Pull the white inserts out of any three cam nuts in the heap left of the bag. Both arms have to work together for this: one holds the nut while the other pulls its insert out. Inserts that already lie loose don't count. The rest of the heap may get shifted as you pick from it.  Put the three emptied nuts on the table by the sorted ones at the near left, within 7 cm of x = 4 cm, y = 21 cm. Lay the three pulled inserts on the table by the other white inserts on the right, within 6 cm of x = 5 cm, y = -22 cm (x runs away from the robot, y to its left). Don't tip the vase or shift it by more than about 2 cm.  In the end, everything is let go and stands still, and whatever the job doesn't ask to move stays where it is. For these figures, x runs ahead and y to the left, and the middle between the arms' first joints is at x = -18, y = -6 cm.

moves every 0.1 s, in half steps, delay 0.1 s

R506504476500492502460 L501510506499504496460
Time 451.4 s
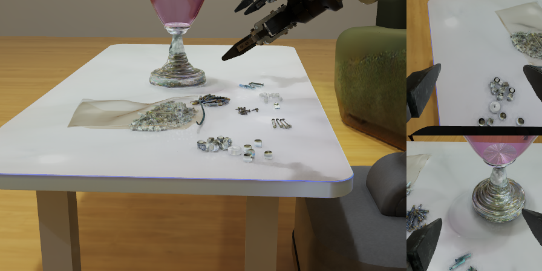C518 R521547665421559481477501597089e655451691 L508547507423557527532497595088e646461476

R510508450503484503460 L503520512496508491460
R517516421503474503460 L504528516495512487460
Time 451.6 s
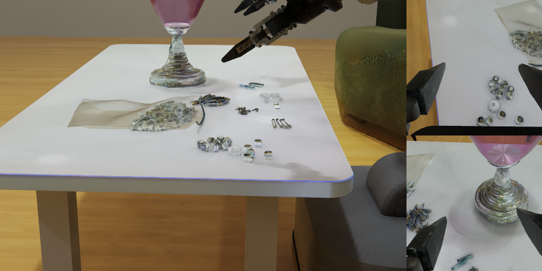C518 R522547662421558479473500596070e655451691 L509549507425559528533497594070e645461475

R521518402503468505460 L503530520494514485460
R523524385503464505465 L503538522491516482470
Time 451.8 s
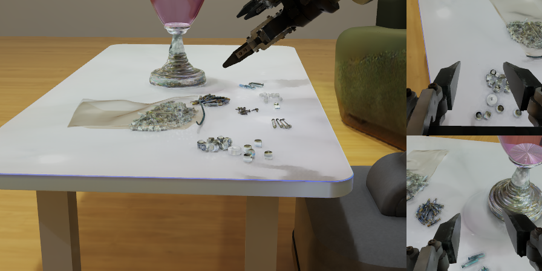C518 R524549651423557470461496592036e653452693 L509553510430565531538497592037e641462472

R524526374501460506477 L504542526489520480482
R519524369500458508491 L505546530486522479494
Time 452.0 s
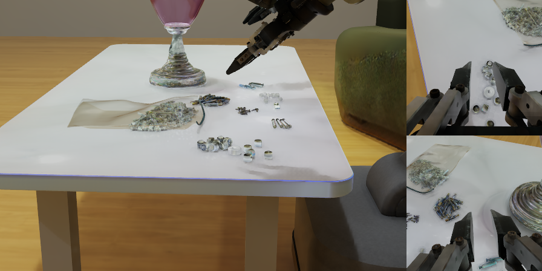C518 R526551641426556462451495587019e651454694 L510556511436570532543498590022e638463469

R515524370500460508500 L506550532486524477500
R510524369500460508500 L507552535486524479500
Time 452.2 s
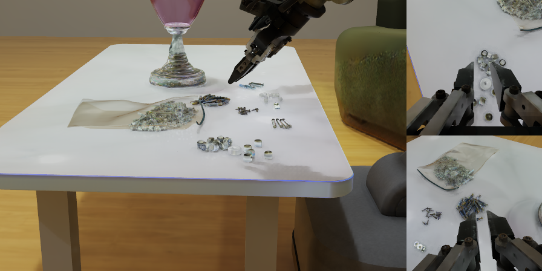C518 R529554625433554449436492576014e646460694 L511563515448578534552498586019e629465465

R504522369498458509500 L504552532483524480500
R498522369496458509500 L506552532483522480500e415522474
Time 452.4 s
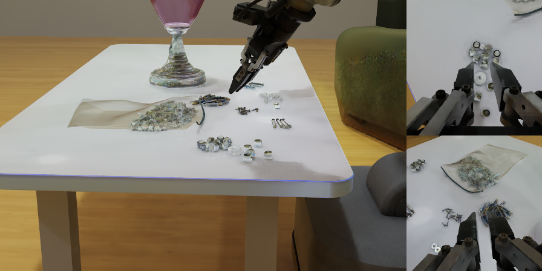C518 R530556615438553442428491568014e642464694 L512567518454583533557499582019e623467462

R492522370496460509500 L501548529483520484500e415520480
R488520371496460509500 L502548524486518485500
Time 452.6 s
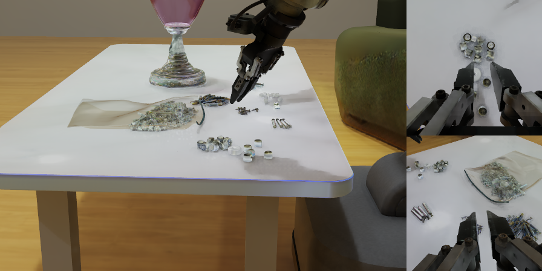C518 R530559598448550430416489554014e635474691 L513574521465589530564500577019e613470460

R482520371496460509500 L500546525486516487500
R477518382496464507500 L497540519490512492500
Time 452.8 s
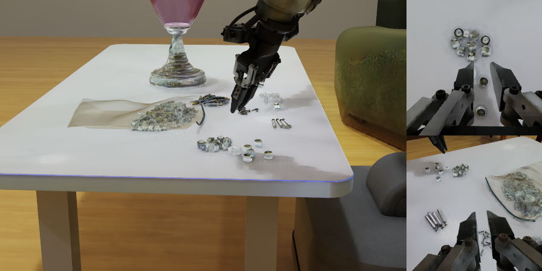C518 R530562585458548423410487541014e628482687 L513578523471592527569500573019e607473460

R477516392494466508500 L497536521494510493500
R480514412495472505500 L499534511495506495500e453504493
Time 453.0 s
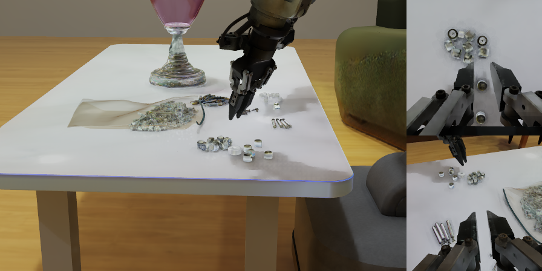C518 R528563577465546418406486532014e622487684 L513581526473592527571500571019e604475461

R482514428497478503500 L495528503495504497500
R486508446497484503500 L499522504
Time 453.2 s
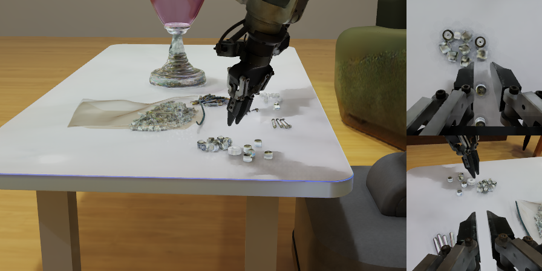C518 R527564568472544415404485523014e615492680 L513584526475593526572501569019e599475460

R490508461499488502500 L495518505
R495506481500494502500 L499510502
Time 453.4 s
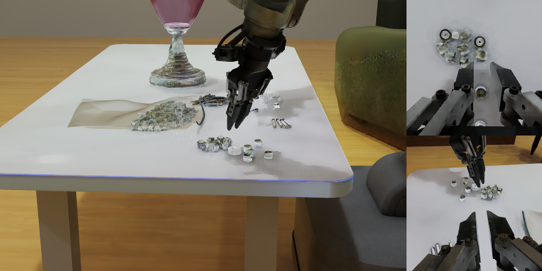C518 R526565563476543413403484518014e611495677 L512586527475594525572500569019e598476461

R496500493 Le493496496
Le492494494
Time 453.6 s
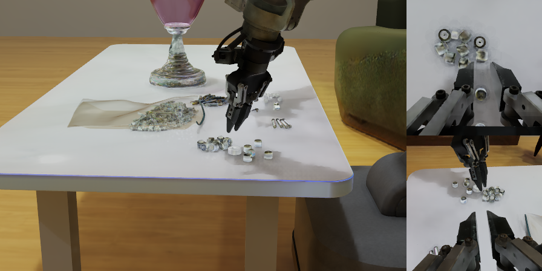C518 R525565562478543413403484517014e610496676 L512587527476594525572500569019e598477461

hold
hold
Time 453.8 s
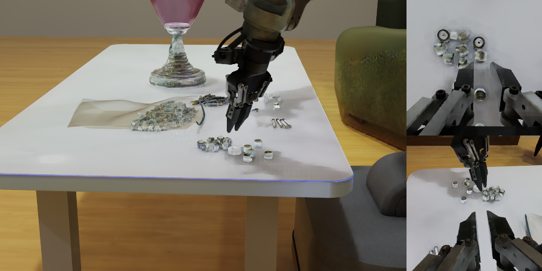C518 R525565562478543413403484517014e610496676 L512587527476594525572500569019e597476461

hold
L498508500
L496516501
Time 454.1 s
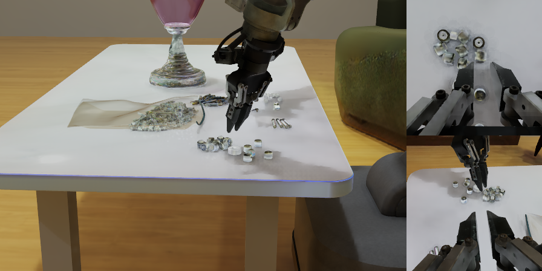C518 R525566562478543413403483517014e610496676 L512587527476594525572500569019e597477461

L497520505
L498520507
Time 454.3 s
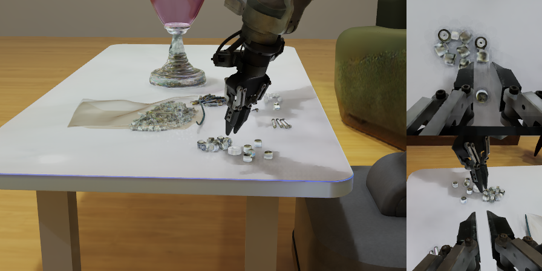C518 R525565562478543413403483517014e610496676 L512589527475594525572500569019e596477462

L496518507e481500499
L495516505e478496495
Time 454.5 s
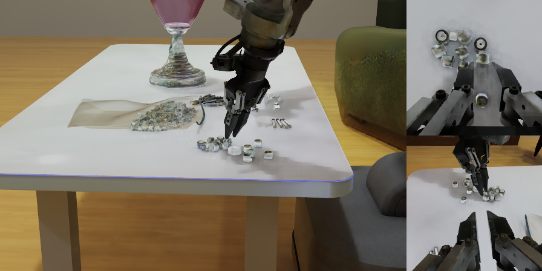C518 R525565562478543413403483517014e610496676 L511591528475594526572500569019e595478462

L496514501
L498514500
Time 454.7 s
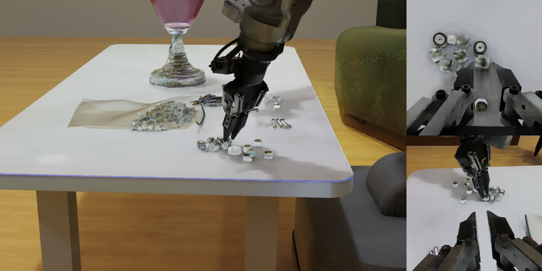C518 R525565562478543413403483517014e609496676 L511592529476594525572500569019e593478462

L499512502
L499508504
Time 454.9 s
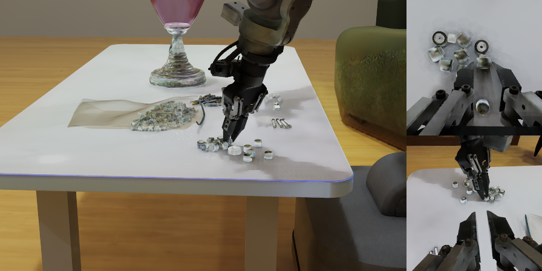C518 R525565562478543413403483517014e609496676 L511593529476594525572500569019e593478462

L501504504500500500482e486494495
L500502502500500500482e488492493
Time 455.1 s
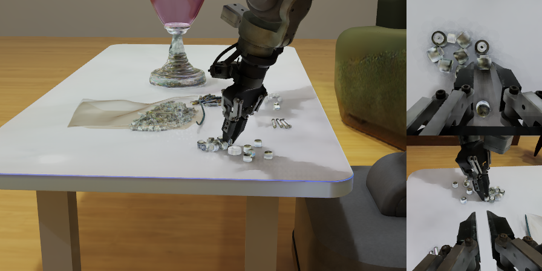C518 R525565562478543413403483517014e609496676 L511594529476594525572500569016e592478462

L500502498498502500487
L500502500500502500487
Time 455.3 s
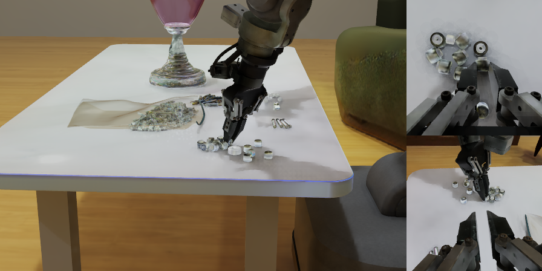C518 R525565562478543413403483517014e609496676 L511594529475594525572500569014e591478462

L500500500500500500487
L501498498
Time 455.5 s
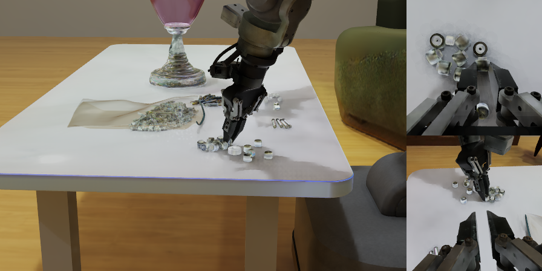C518 R525565562478543413403483517014e609496676 L510594529475594526573500569014e591478462

L503494497
L509474494
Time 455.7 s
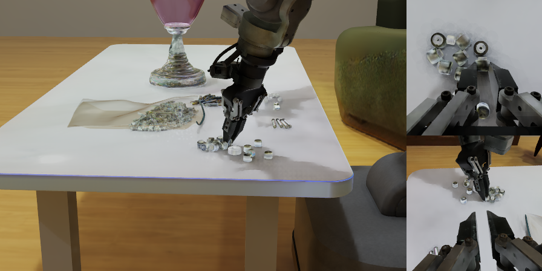C518 R525565562478543413403483517014e609496676 L511594529475594525572500569014e591477461

L510456491
L514446507504520509490e491440455
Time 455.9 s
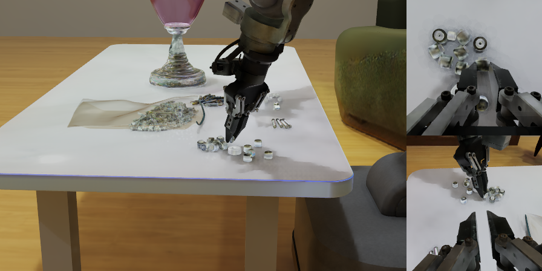C518 R525565562478543413403483517014e609496676 L512590527476594525572500569014e592474459

L520442522508538516490e483424449
R499502496 L526454537513552519490
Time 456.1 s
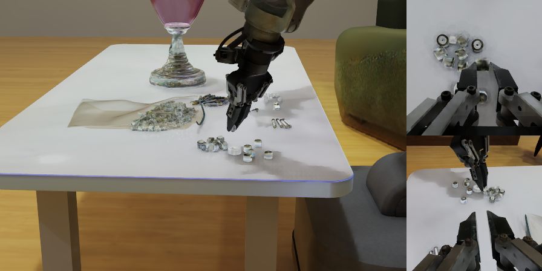C518 R525565562478543413403483517014e609496676 L513585528474592529578503562014e591469455

R498504492 L525466551517558520490
R499508486 L525476551519558518490
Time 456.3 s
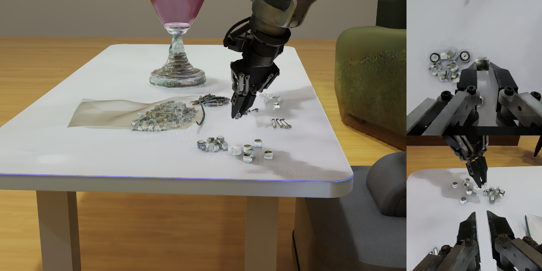C518 R525565561478543412403483517014e609497675 L516580535474587543591507540014e589463451

R498512484 L520480547521558517490
R495512481 L516484539522554513490
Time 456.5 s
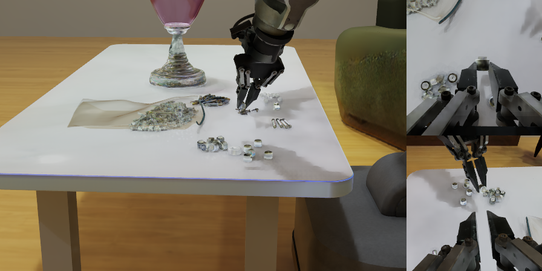C518 R525566560478543412403483517014e609497675 L518578540478582552596510525014e588461451

R495514479 L515486533521548509490
R495512479 L507490529518540508490
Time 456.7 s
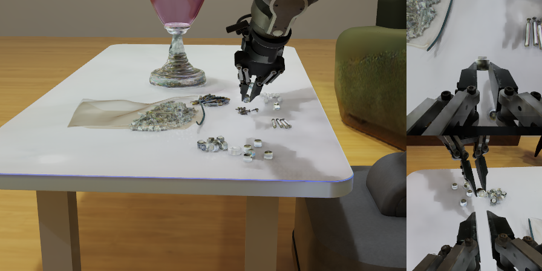C518 R524567557478543412403483517014e608498673 L520576544486577563599513507014e586462451

R496512483 L506492525514534505490
R497510486 L504494517511524501490
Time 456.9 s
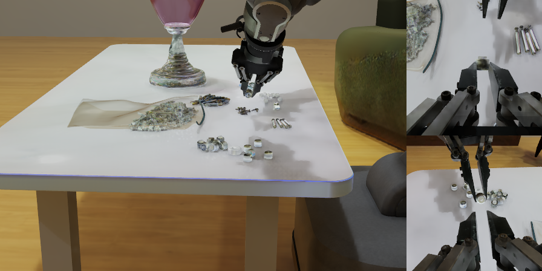C518 R524568555478543412403483517014e607499671 L522574547494572569599515493014e583464452

R498508490 L500494515508516500490
R499506494 L500500506504508499490
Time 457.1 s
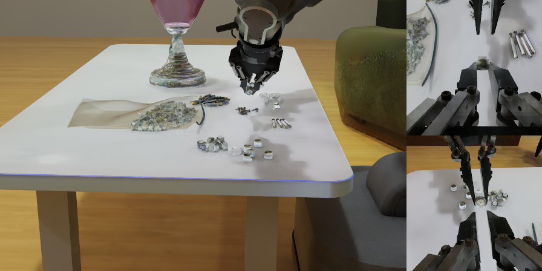C518 R523569554478543412403483517014e607500670 L522573549499569572598516486014e582465453

R500504500 L499500504
hold
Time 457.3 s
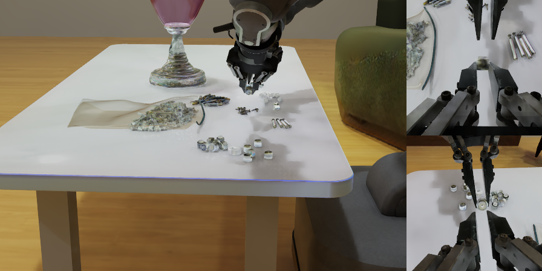C518 R523569553478543412403483517014e606500669 L522573550501569573597516484014e581466454

hold
hold
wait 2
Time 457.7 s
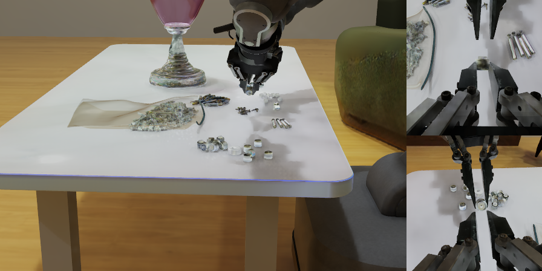C518 R523569553478543412403483517014e606500669 L522574550501569573597516484014e581466454

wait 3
R497506486
R491508471
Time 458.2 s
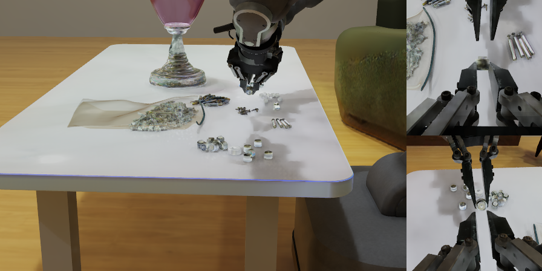C518 R523570553478543413403483517014e606500668 L522574550501569573597516484014e581466454

R492502469
R493500481
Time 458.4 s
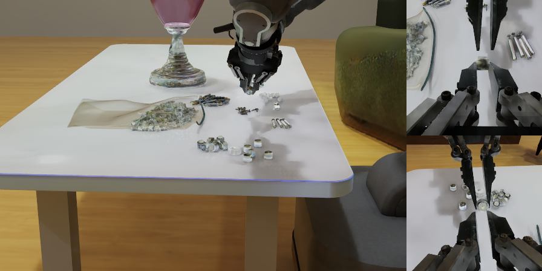C518 R523571550478543413403484517014e605501667 L522574550501569573597516484014e581466454

R496502491
R496500493
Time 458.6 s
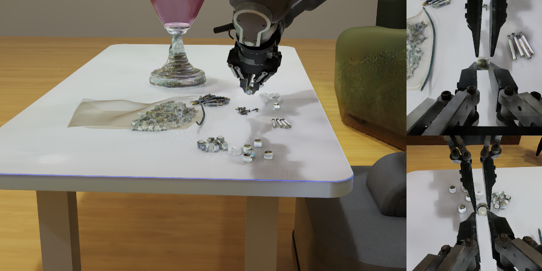C518 R522571549478543413403484517014e605502666 L522574550501569573597516484014e581466454

R498498492498498500487
R499498494498498500487
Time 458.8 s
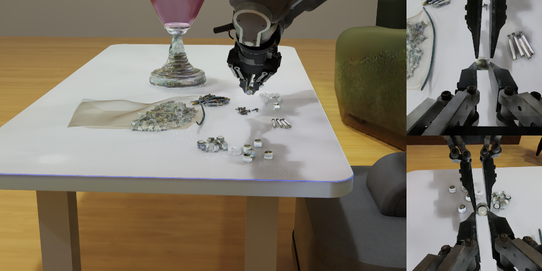C518 R522571549478543413403483517011e605502666 L522574550501569573597516484014e581466454

R501498496500500500493
R501496496500500500494
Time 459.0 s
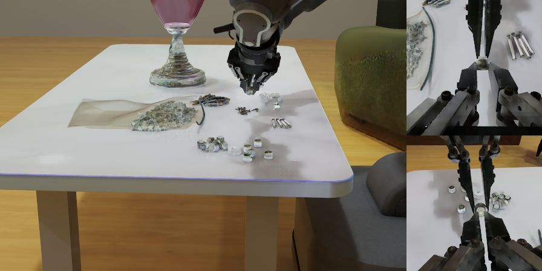C518 R522571549478543413403483516007e604502666 L522574550501569573597516484014e581466454

R501496496500500500494
R502494500
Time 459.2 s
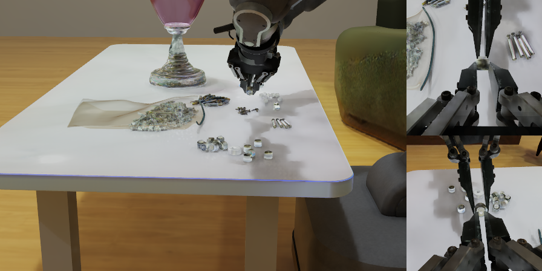C518 R522571549478543413403483517007e604502666 L522574550501569573597516484014e581466454

R501492506
R503490512
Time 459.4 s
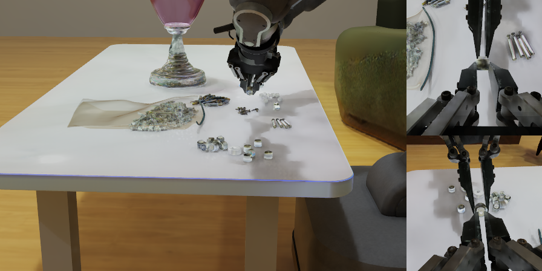C518 R522571549478544413403483517007e605502666 L522573550501569573597516484014e581466454

R506488515
R504488517
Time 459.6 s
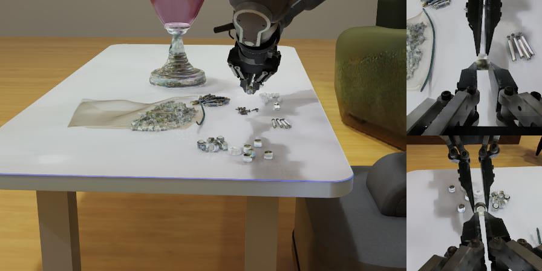C518 R522570550478543413403483517007e605501667 L522573550501568573597516484014e581466454

R502490518
R501494512
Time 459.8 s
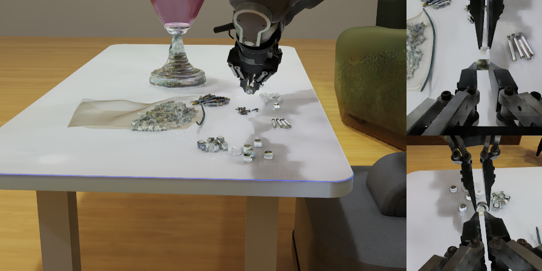C518 R523569552478543413403484516007e606501668 L522573550501568573597516484014e581466454

R500496506
R499496502
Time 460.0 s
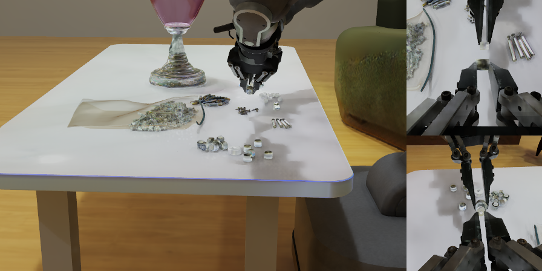C518 R523569552478543413403484516007e606500669 L522573550501568573597516484014e581466454

R499496502
R499496502
R499498504
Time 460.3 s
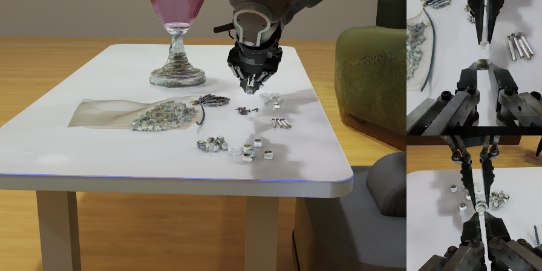C518 R523569552478543413403483516007e606500669 L522573550501568573597516484014e581466454

hold
hold
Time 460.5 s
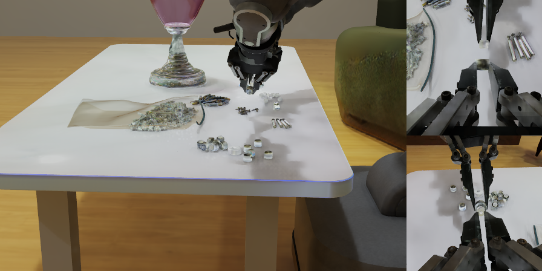C518 R523569553478543413403483516007e606500669 L522573550501569573597516484014e581466454

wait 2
R502504526506500500494 L502504485494500501490
R507508552514502499494 L507506469488498501490
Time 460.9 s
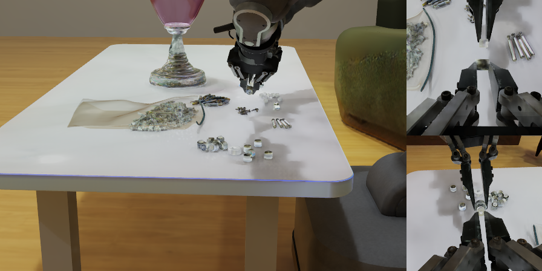C518 R523569553478544413403483516007e607500670 L522574550501569572597516484014e581466454

R509514584526504496494 L514508455481496499490
R513512600532504494494 L516508450477496498490
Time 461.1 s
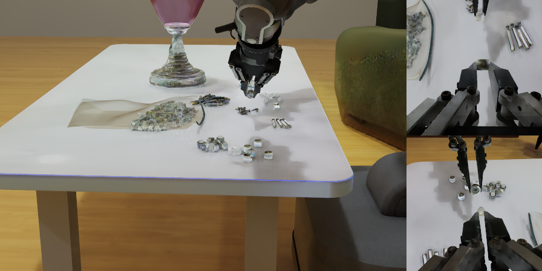C518 R524570560477550416403484516007e608498674 L523575545500573568598515484014e581464452

R513510616535504493494 L520510441472496497490
R513512627539504490494 L523512434469496493490
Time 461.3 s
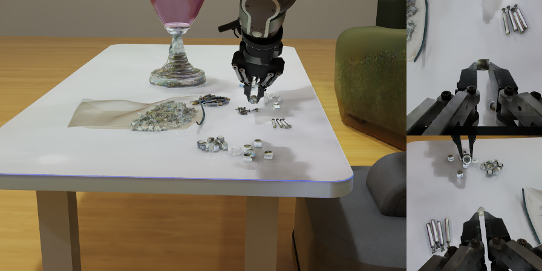C518 R525572571478560423403484516007e610494680 L524576539499580560598513485014e582461451

R513514633538506488494 L525516434471494491490
R512512631538508486494 L521520437471494493490
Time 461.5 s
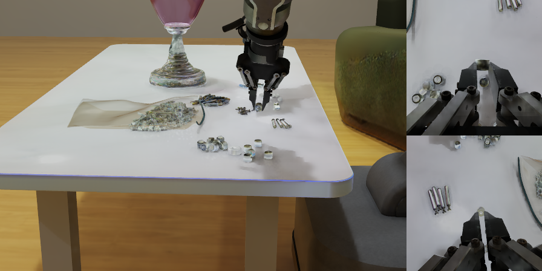C518 R527574588480574436402487516007e611488688 L526579530500587549599507487014e582457449

R516520628537510482494 L518530448478496493490
R512524623535510483494 L515538463484496494490
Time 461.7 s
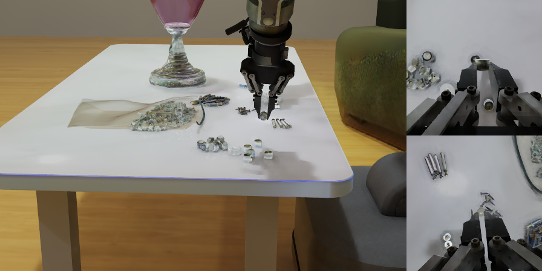C518 R529576598482581444402491518007e611485691 L528581525501591542599504488014e582457449

R510536607529508484494 L508544475488496495490
R505542592523508486494 L507544486493498498490
